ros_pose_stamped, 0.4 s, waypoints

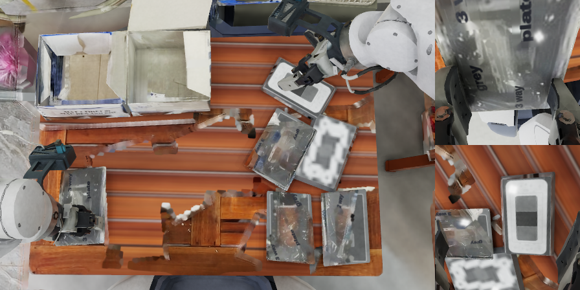R 522 -82 113, 10 50 -86, 85 -49 -19, 99. L 229 271 60, 2 -20 -98, 6 -98 20, 71. Camera 166 31 988, 23 2 -97, 7 -100 0
right_pose: {position: {x: 0.5219, y: -0.0822, z: 0.1133}, orientation: {x: -0.847, y: -0.461, z: -0.168, w: 0.205}}
right_gripper: {position: 0.0989}
left_pose: {position: {x: 0.2293, y: 0.2708, z: 0.0597}, orientation: {x: 0.994, y: 0.032, z: 0.008, w: 0.102}}
left_gripper: {position: 0.0713}

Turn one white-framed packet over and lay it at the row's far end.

right_pose: {position: {x: 0.5229, y: -0.0858, z: 0.1038}, orientation: {x: -0.837, y: -0.495, z: -0.178, w: 0.152}}
right_gripper: {position: 0.0977}
left_pose: {position: {x: 0.2082, y: 0.2917, z: 0.0449}, orientation: {x: 0.999, y: 0.034, z: 0.003, w: 0.041}}
left_gripper: {position: 0.0314}
